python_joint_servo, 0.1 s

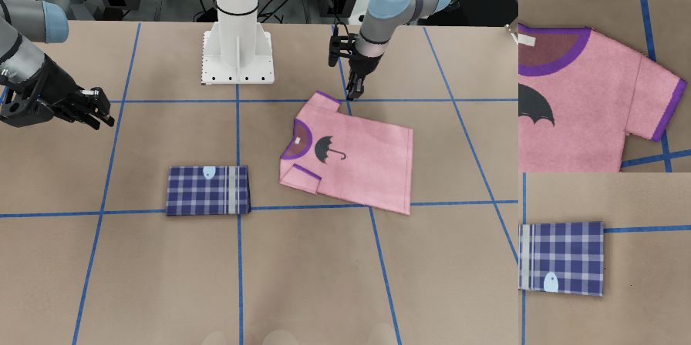R joints 55 -77 116 -81 136 56, 462 -316 252, 0 30 -95, -1 -95 -30, 37. L joints -28 -93 -128 -87 -108 33, 288 339 142, -2 7 -100, -98 20 4, 37. Camera 851 -5 809, -41 7 -91, 5 100 5
right.servo_j([0.967, -1.343, 2.019, -1.416, 2.374, 0.981])
right.gripper.move(0.037)
left.servo_j([-0.487, -1.618, -2.242, -1.525, -1.888, 0.570])
left.gripper.move(0.037)

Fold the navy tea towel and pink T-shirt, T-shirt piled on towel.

left.servo_j([-0.424, -1.324, -2.353, -1.811, -1.855, 0.874])
